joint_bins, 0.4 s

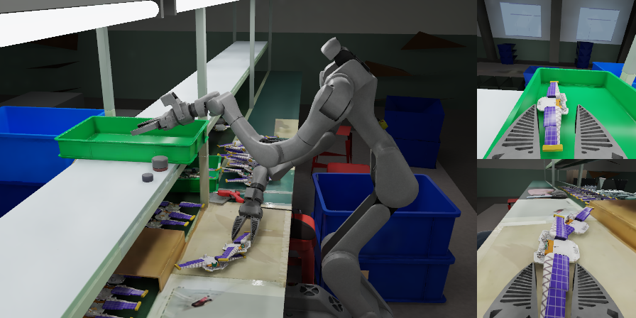R joints -56 -23 -25 -76 -6 11 53, 344 57 28, 13 86 -50, 99 -16 -1, 73. L joints 18 -6 22 -101 -32 58 46, 774 31 474, 94 0 -35, 1 -100 5, 72. Camera 104 1778 1013, 14 -93 -34, -99 -15 0

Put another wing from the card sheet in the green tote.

129 129 127 132 127 130 127 157 128 128 128 128 128 128 128 157
